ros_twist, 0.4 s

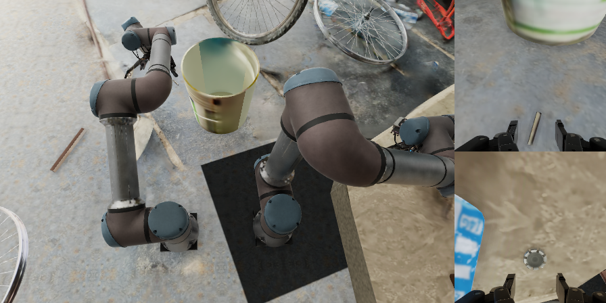R 225 -638 185, 24 5 -97, -22 98 0, 51. L 765 237 29, -31 -49 -82, -85 53 1, 47. Camera -186 14 1043, 45 -3 -89, -5 -100 1

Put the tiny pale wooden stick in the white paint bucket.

right_twist: {linear: {x: 0.000, y: 0.000, z: 0.000}, angular: {x: 0.00, y: 0.00, z: 0.00}}
right_gripper: {position: 0.051}
left_twist: {linear: {x: -0.007, y: -0.012, z: -0.019}, angular: {x: 0.00, y: 0.00, z: 0.00}}
left_gripper: {position: 0.048}
